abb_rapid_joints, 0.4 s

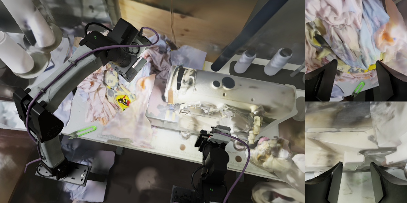R joints 5 28 4 5 5 2, 255 -269 92, 95 -1 -31, -1 -100 0, 50. L joints -26 112 113 -64 -3 9, 402 97 195, 42 -15 -90, -53 -84 -11, 70. Camera 7 -95 867, 39 9 -91, 21 -98 0
T_ROB_R: MoveAbsJ [4.5,27.8,4.0,5.4,5.2,1.8], vmax, fine, tool0;
T_ROB_R: g_MoveTo 50.2;
T_ROB_L: MoveAbsJ [-25.7,112.4,112.7,-64.3,-2.8,8.9], vmax, fine, tool0;
T_ROB_L: g_MoveTo 70.1;

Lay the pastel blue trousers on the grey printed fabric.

T_ROB_R: MoveAbsJ [4.3,31.4,3.5,11.1,4.2,1.4], vmax, fine, tool0;
T_ROB_R: g_MoveTo 51.2;
T_ROB_L: MoveAbsJ [-25.6,113.4,109.8,-61.2,-2.6,8.8], vmax, fine, tool0;
T_ROB_L: g_MoveTo 70.4;
